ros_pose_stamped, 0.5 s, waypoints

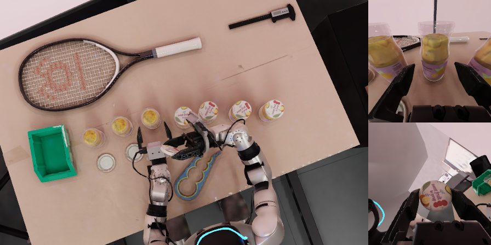R 295 43 286, 0 91 41, 58 33 -75, 59. L 397 78 63, 99 -12 -12, -12 -99 -1, 79. Camera 250 20 1392, 10 -3 -99, -32 -95 0
right_pose: {position: {x: 0.2950, y: 0.0433, z: 0.2865}, orientation: {x: -0.519, y: -0.165, z: -0.254, w: 0.799}}
right_gripper: {position: 0.0588}
left_pose: {position: {x: 0.3970, y: 0.0780, z: 0.0628}, orientation: {x: 0.745, y: -0.051, z: 0.664, w: 0.036}}
left_gripper: {position: 0.0789}

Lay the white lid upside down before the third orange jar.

right_pose: {position: {x: 0.2979, y: 0.0552, z: 0.2868}, orientation: {x: -0.485, y: -0.129, z: -0.186, w: 0.845}}
right_gripper: {position: 0.0439}
left_pose: {position: {x: 0.2983, y: 0.1044, z: 0.1591}, orientation: {x: 0.585, y: -0.195, z: 0.783, w: 0.077}}
left_gripper: {position: 0.0706}
